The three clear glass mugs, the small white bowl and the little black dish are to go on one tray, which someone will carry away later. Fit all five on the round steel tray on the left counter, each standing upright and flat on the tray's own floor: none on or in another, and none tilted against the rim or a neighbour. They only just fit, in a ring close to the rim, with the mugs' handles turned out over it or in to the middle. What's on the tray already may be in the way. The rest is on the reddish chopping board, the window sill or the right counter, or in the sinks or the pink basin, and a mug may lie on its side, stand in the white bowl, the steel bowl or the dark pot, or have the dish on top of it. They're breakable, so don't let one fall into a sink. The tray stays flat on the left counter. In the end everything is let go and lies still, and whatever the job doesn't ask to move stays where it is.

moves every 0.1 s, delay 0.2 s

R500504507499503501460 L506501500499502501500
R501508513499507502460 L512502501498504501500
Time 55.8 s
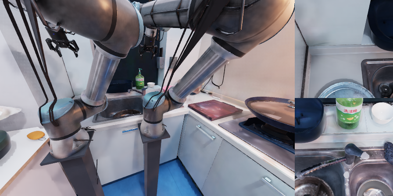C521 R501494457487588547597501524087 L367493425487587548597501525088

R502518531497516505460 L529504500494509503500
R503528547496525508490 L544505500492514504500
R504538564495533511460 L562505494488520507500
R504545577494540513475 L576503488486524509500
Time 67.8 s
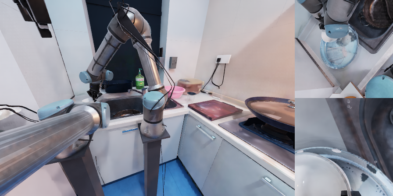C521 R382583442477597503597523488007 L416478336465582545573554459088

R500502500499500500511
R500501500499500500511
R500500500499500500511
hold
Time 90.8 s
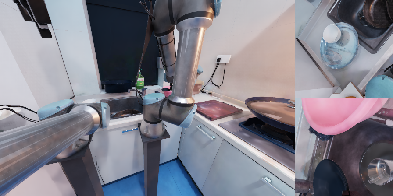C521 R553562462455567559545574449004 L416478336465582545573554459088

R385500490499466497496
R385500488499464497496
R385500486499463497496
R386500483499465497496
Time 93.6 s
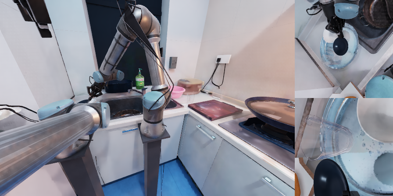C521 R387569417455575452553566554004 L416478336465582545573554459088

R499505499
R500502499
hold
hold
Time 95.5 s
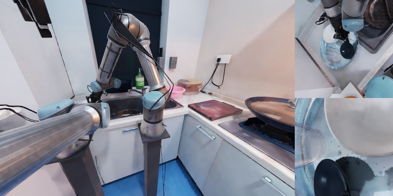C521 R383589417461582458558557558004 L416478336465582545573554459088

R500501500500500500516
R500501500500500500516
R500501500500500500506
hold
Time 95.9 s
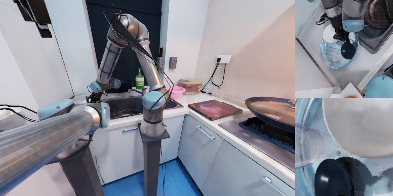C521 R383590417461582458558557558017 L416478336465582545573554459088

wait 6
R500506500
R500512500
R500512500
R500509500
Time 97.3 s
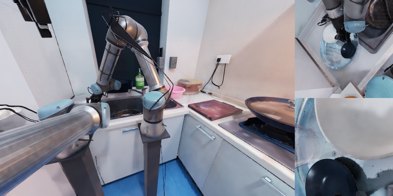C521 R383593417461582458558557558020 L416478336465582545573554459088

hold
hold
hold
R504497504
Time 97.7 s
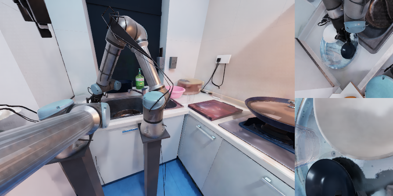C521 R383593417461582458558557558020 L416478336465582545573554459088

R507495508
R511484511
R513472514
R525463518502500499514
R536456522504501497514
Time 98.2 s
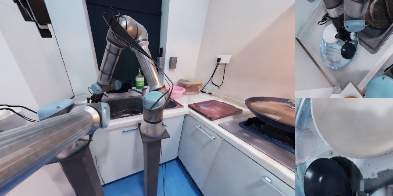C521 R384592418461582458558557558020 L416478336465582545573554459088

R557459529506501495514
R575463535507501493514
R590473540509501492500
R600480543510502490500
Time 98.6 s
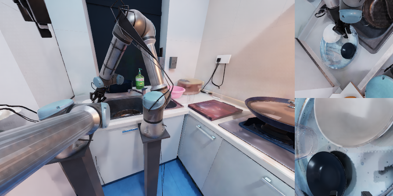C521 R393583423463584460559555559032 L416478336465582545573554459088

R605488545511502490500
R608493546511502489500
R609496546511502489500
R610498546511502489500
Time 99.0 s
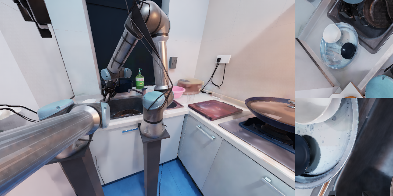C521 R416578433469589468564545563033 L416478336465582545573554459088

R610499545511502489500
R611499545511501489500
R611499544511501489500
R612499543512502488500
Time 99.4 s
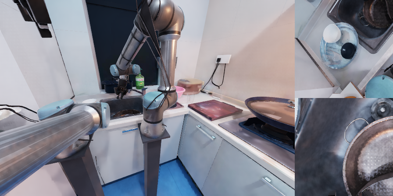C521 R442577443477594476569533565033 L416478336465582545573554459088

R612499542511502489500
R612499540510502490500
R613501537509501491500
R614504533509501491500
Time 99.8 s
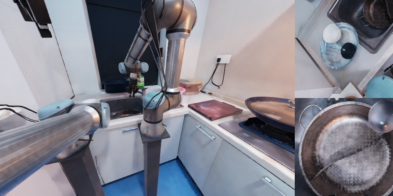C521 R469577454486598486572520567033 L416478336465582545573554459088

R612517530510501490500
R609530527510502490500
R602547524511502489500
R595560522511502489500
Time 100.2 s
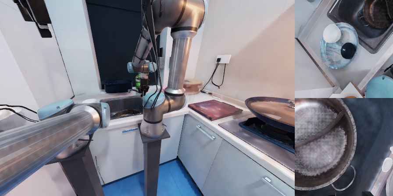C521 R496579462494600494574509567033 L416478336465582545573554459088

R584564519510502490500
R574563516509502491500
R558552512507501493500
R544541509505501494500
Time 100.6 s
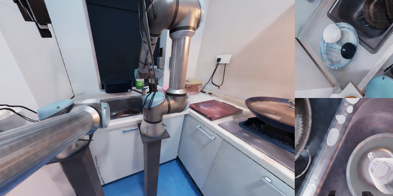C521 R519592467503600502575496566033 L416478336465582545573554459088

R529527505503500496500
R518516503502500498500
R510509501
R505504500
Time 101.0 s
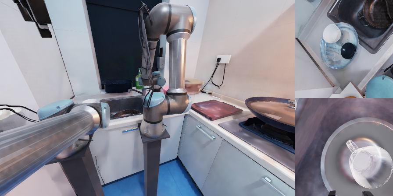C521 R531603469508599507575489565033 L416478336465582545573554459088

R503502500
hold
hold
hold
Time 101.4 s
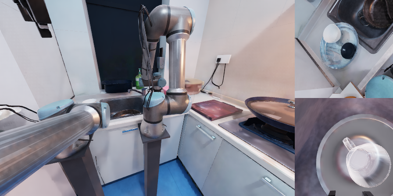C521 R532604469509599508575488565033 L416478336465582545573554459088

hold
R499506503
R498513506
R494528513501500501500
R491541520501500502500
R490549522
R491553522
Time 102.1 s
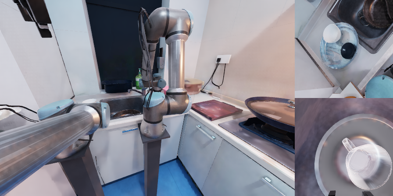C521 R532608470509599508575488565033 L416478336465582545573554459088

R494551517
R496548512
R498539508
R499532505
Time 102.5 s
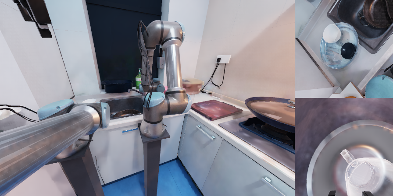C521 R531620475507599508575489565033 L416478336465582545573554459088

R500521504501500501466
R500513503501500501466
R500507502501500501466
R500503501
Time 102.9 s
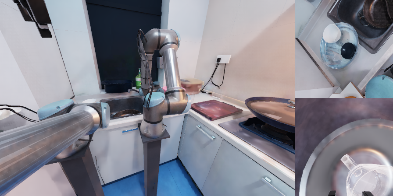C521 R530628477507599509575489565033 L416478336465582545573554459088

R500501501500500500480
R499500500500500500492
R499500500500500500492
R499500500500500500492
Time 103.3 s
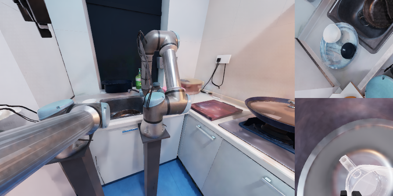C521 R530629477507599509575489565008 L416478336465582545573554459088

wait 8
R500493500
R500485500
R500474500
R499464500
R494449498500499500492
R490437496500498500492
R484422494500497500492
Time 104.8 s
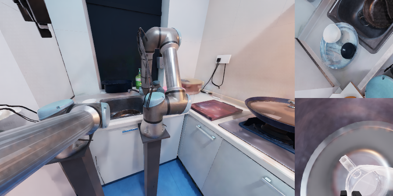C521 R530624477507599509575489565008 L416478336465582545573554459088

R479410491500496500492
R476402490500495499492
R475396489500494499492
R470395487500494499492
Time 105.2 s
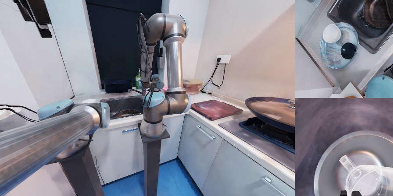C521 R527607475506599509574489567008 L416478336465582545573554459088

R466396484501493499492
R453405479501493499492
R442414474501493499492
R428432468501493499492
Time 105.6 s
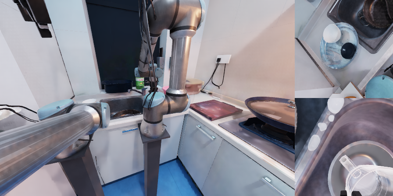C521 R518579472507599509569489571008 L416478336465582545573554459088

R418448463500493499492
R410464460500494500492
R405476457500494500492
R402484456500494500492
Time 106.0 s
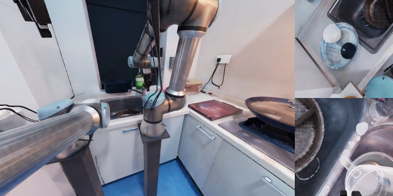C521 R503565466507599509566488575008 L416478336465582545573554459088

R401488456501494499492
R400490455501494499492
R399491455501494499492
R399491455500494500492
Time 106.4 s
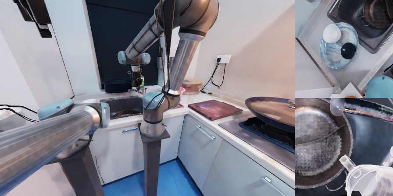C521 R476560455507599509561488578008 L416478336465582545573554459088

R399491455500494500492
R399492455500494500492
R398492455500494499492
R398492455500494499492
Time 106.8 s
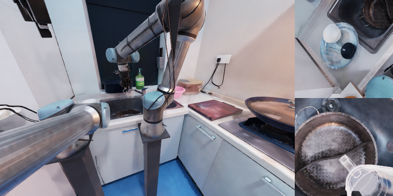C521 R454559447507599510558488581008 L416478336465582545573554459088

R398492455500494499492
R398492455500494499492
R398491454500494500492
R399489454500494500492
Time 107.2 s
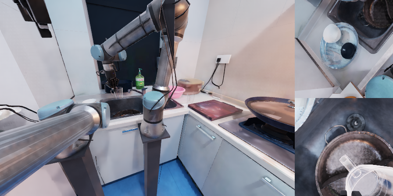C521 R429557437508599510553487584008 L416478336465582545573554459088

R399486455500494500492
R407482459500494500492
R416478462500495499492
R432484470500496499492
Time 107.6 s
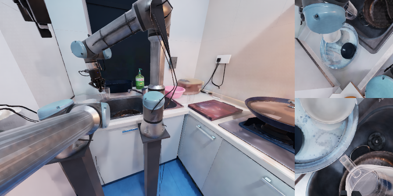C521 R405554427507599511549487586008 L416478336465582545573554459088

R447491476500497500492
R465503484
R479512490
R488512495
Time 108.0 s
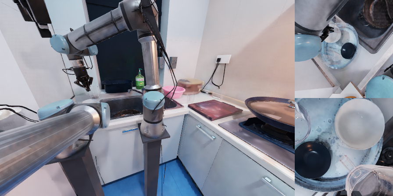C521 R387551420508599511546487588008 L416478336465582545573554459088

R494509498
R497506499
R499503500
hold
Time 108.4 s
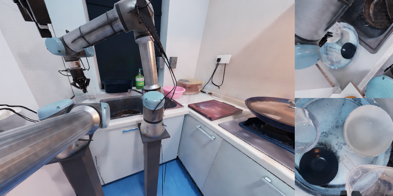C521 R383553418507599511545487588008 L416478336465582545573554459088

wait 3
R500509500
R500518500
R500534500499499500492
R500547499499498501492
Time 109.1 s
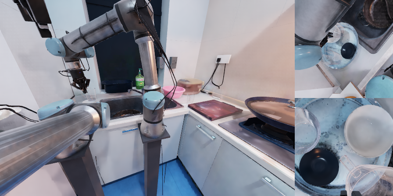C521 R383554418507599511545487588008 L416478336465582545573554459088

R500553500
R501554501
R501549502
R502543503
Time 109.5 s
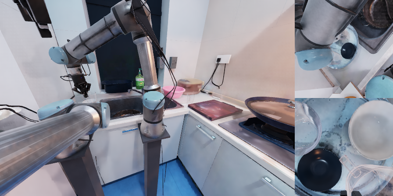C521 R383564418506599510544488589008 L416478336465582545573554459088

R501534503
R501527503
R501518502
R501511502
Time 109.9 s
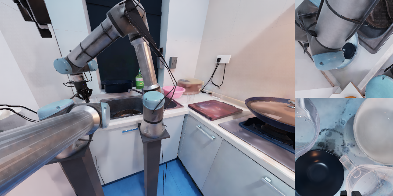C521 R383575418506599510543488589008 L416478336465582545573554459088

R501506501500500500514
R501503501500500500509
R500501501500500500509
R500501501500500500509
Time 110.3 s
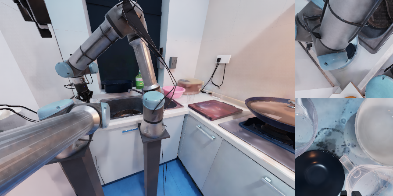C521 R383578418506599510543488589008 L416478336465582545573554459088

hold
hold
hold
hold
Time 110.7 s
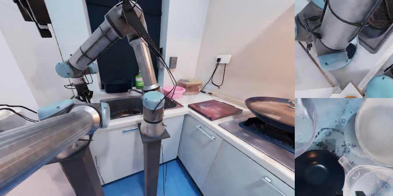C521 R383579419506599510543488589017 L416478336465582545573554459088

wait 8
R500491499
R499482498
R502471498500501500517
R504463499500501500517
R520465506500504500517
R535469513500506500516
R558475524500509501500
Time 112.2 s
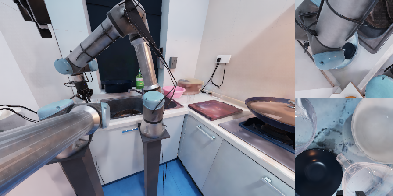C521 R384573419507599510544488589023 L416478336465582545573554459088

R577481533500511501500
R590486539500514501500
R598489542500516500500
R603492544500517500500
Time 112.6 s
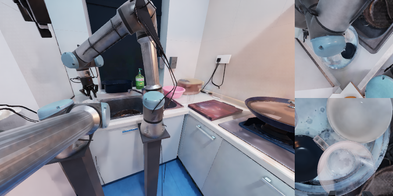C521 R396567423507599510550488586033 L416478336465582545573554459088

R605494544500518500500
R606495544500518500500
R606496544500517500500
R606496544500517500500
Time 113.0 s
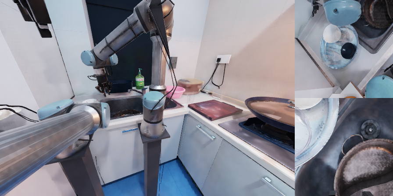C521 R420565433508599509561488578033 L416478336465582545573554459088

R606496543500517500500
R607496542500517500500
R608496540500517500500
R610496537500517500500
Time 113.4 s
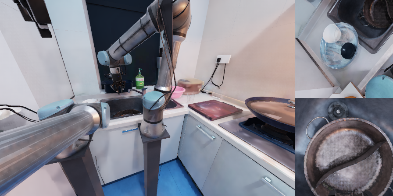C521 R446564444509599507572488569033 L416478336465582545573554459088

R610496534501517500500
R611496530501517500500
R612496528501517500500
R613496525500517500500
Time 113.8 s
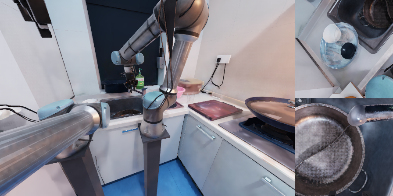C521 R473563452510599506581488558033 L416478336465582545573554459088

R613496522500517500500
R614495519500517500500
R614495517501517500500
R614495514501517500500
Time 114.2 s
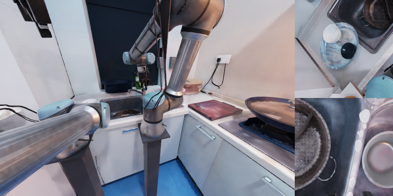C521 R500562458511599504588488545033 L416478336465582545573554459088

R615495512501517500500
R615495509501517500500
R616495507501517500500
R616496506500517500500
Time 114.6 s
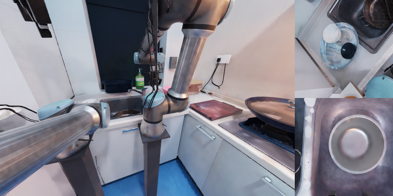C521 R527561461512599503594488532033 L416478336465582545573554459088

R616496505500516500500
R616496505500517500500
R616496505500517500500
R615495505501517500500
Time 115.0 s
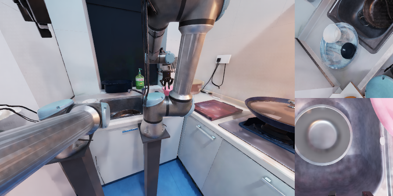C521 R555560462512599502597488519033 L416478336465582545573554459088

R615495505501517500500
R606495504501515500500
R598495504501514500500
R578496503500511500500
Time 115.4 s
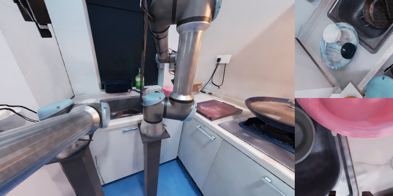C521 R583559463512599500599488505033 L416478336465582545573554459088

R560497502500508500500
R539498501500505500500
R523499501500503500500
R512499501
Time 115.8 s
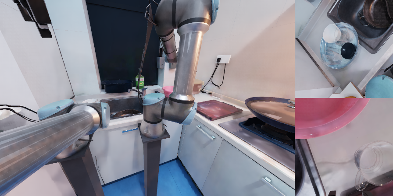C521 R603558463512599499599488495033 L416478336465582545573554459088

R506499501
R503499500
hold
hold
